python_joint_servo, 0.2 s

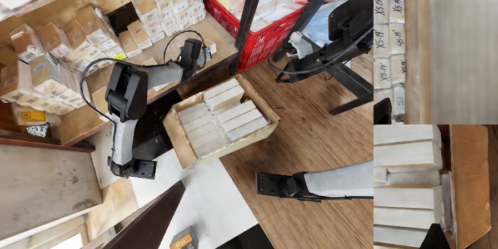R joints -1 104 88 -63 -21 -26, 381 -267 141, 19 36 -91, 47 -85 -24, 0. L joints -28 139 100 7 -30 58, 595 95 63, 88 10 -47, -42 -28 -86, 83. Camera 54 -10 567, 29 17 -94, 10 -98 -15
right.servo_j([-0.018, 1.807, 1.533, -1.098, -0.375, -0.447])
right.gripper.move(0.000)
left.servo_j([-0.495, 2.429, 1.737, 0.119, -0.528, 1.018])
left.gripper.move(0.083)

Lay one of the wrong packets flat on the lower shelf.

right.servo_j([-0.009, 1.801, 1.521, -1.083, -0.374, -0.431])
right.gripper.move(0.040)
left.servo_j([-0.509, 2.406, 1.713, 0.120, -0.527, 1.007])
left.gripper.move(0.086)
